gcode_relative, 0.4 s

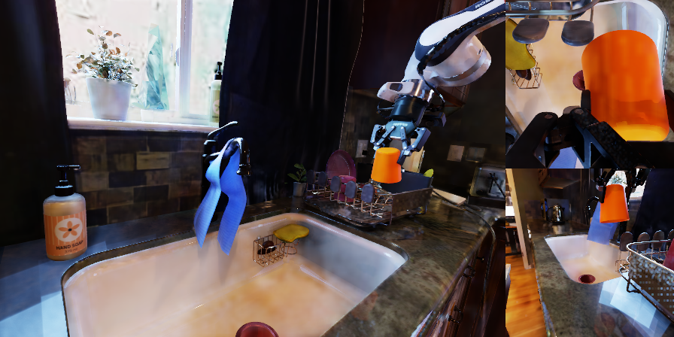R 428 -141 449, 6 34 -94, -99 12 -2, 63. Camera 140 574 516, 76 -62 -18, -62 -78 8

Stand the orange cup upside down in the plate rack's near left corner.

G91 G1 X28.6 Y-38.3 Z5.2 A6.3 B-0.3 C0.0 S22.5
